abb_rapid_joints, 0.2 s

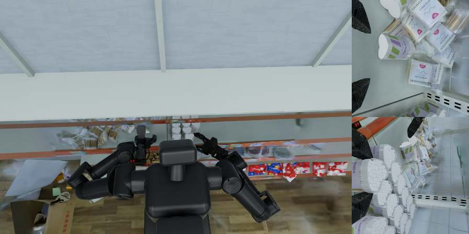R joints 37 -39 -1 -135 -24 10 23, 347 -109 76, 64 73 -26, 75 -66 -1, 53. L joints -3 61 -27 -146 94 29 72, 383 178 63, 71 -4 -71, -3 -100 2, 77. Camera -191 16 1289, 50 -3 -87, -5 -100 0
T_ROB_R: MoveAbsJ [37.1,-39.3,-1.2,-134.9,-24.3,10.3,23.0], vmax, fine, tool0;
T_ROB_R: g_MoveTo 53.3;
T_ROB_L: MoveAbsJ [-3.0,60.6,-27.1,-145.6,93.5,29.1,72.0], vmax, fine, tool0;
T_ROB_L: g_MoveTo 77.5;

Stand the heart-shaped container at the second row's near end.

T_ROB_R: MoveAbsJ [37.0,-39.3,-1.1,-134.9,-24.3,10.2,23.0], vmax, fine, tool0;
T_ROB_R: g_MoveTo 41.7;
T_ROB_L: MoveAbsJ [-13.9,59.9,-25.8,-139.2,109.2,36.2,76.4], vmax, fine, tool0;
T_ROB_L: g_MoveTo 77.6;
